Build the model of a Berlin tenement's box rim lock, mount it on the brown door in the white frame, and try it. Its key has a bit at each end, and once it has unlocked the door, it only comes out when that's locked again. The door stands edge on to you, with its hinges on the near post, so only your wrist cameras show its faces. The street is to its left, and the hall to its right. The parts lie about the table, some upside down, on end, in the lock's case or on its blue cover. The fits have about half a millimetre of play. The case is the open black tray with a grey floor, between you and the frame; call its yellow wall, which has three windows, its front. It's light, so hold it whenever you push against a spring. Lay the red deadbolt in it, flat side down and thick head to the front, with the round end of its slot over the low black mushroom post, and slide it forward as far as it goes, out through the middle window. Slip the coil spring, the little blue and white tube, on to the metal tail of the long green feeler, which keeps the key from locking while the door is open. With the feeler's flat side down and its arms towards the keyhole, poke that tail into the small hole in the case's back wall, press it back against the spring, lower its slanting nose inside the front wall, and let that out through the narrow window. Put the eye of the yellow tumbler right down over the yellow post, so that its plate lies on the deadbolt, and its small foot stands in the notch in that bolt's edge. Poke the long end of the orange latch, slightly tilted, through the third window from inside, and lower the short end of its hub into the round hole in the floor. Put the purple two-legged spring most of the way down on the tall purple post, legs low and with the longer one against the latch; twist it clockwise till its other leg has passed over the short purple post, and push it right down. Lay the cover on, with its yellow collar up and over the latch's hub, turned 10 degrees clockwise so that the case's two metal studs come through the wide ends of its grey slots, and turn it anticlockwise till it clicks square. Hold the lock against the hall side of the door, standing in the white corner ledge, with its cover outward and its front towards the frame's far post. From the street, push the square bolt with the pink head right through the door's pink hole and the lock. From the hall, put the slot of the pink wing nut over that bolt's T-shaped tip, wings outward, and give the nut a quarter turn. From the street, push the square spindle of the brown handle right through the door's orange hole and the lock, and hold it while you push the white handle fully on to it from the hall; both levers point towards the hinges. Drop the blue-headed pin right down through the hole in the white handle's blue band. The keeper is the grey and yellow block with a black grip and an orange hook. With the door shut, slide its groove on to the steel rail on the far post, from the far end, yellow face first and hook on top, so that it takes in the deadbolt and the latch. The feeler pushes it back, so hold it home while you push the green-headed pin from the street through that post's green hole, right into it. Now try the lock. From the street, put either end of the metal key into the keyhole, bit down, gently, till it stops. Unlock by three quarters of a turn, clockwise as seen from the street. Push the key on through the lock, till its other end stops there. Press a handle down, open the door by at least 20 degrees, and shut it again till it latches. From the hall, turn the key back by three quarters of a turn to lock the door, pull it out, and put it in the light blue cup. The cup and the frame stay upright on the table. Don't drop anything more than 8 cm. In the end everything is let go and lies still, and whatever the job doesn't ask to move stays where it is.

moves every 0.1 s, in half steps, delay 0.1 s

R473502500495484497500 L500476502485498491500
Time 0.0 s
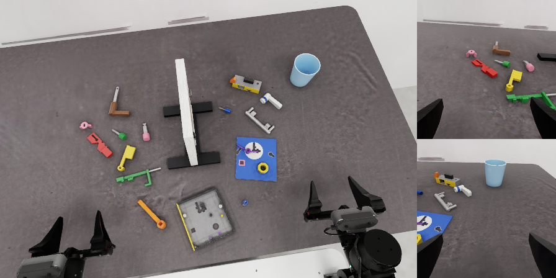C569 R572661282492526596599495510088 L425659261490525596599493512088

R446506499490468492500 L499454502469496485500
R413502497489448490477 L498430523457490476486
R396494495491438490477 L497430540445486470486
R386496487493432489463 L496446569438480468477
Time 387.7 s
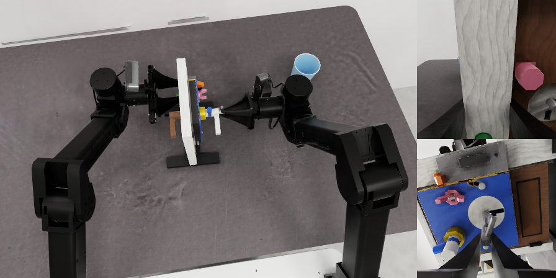C569 R507656326400502491504596473009 L484655341599497510510502401042

R501498506376504489491 L500506500
R502500508376504489491 L500506500
R502502508376502489491 L500506500
R501502506409502491491 L500506500
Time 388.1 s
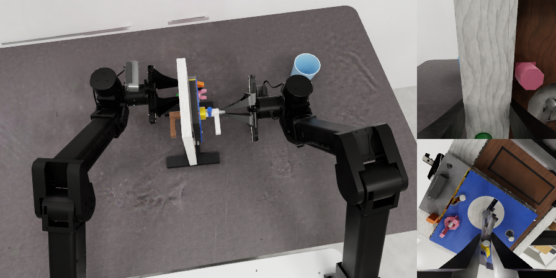C569 R507657326400502491509549413009 L484655341599497510510502401042

R501502504443502495491 L500506500
R503502503483502498491 L500506500
R502500501511500501491 L500506500
R500502502515500501491 L500506500
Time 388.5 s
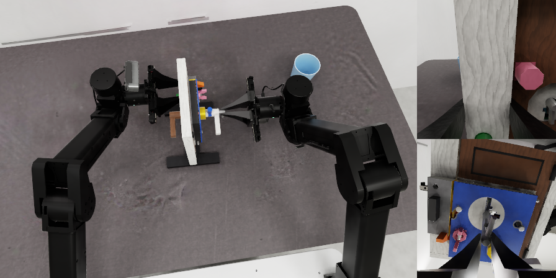C569 R507657327400503491509519402009 L484655341599497510510502401042

R500500502511500501491 L500506500
L500506500
L500506500
L500506500
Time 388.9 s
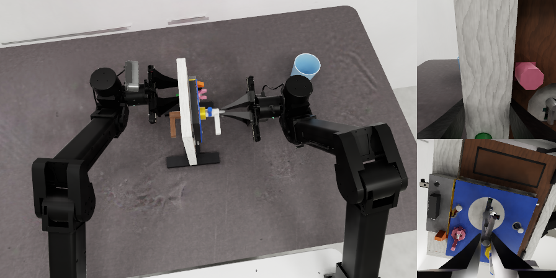C569 R507657327400503491509524403009 L484655341599497510510502401042

L500506500
L500506500
L500506500
L500506500
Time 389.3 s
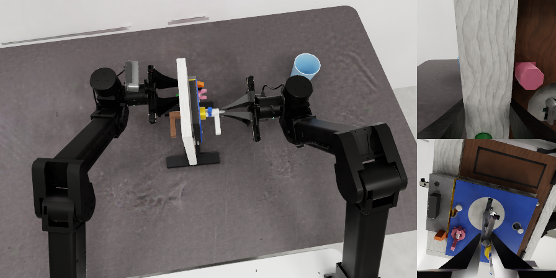C569 R507657327400502491509525404009 L484655341599497510510502401042

R500500502504500501491 L500506500
R500500500508500500491 L500506500
R502500500510500500491 L500506500
R504502501510500500491 L500506500
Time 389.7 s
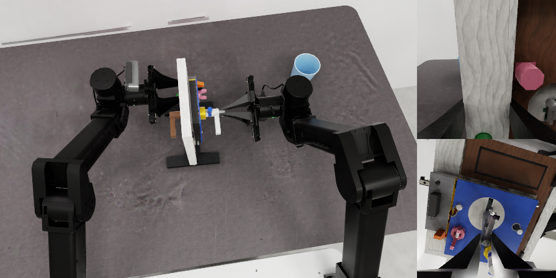C569 R507657327400502491510528404009 L484655341599497510510502401042

R506502501498500500491 L500506500
R508500500485500499491 L500506500
R509500502496500499491 L500506500
R509500502508502500491 L500506500
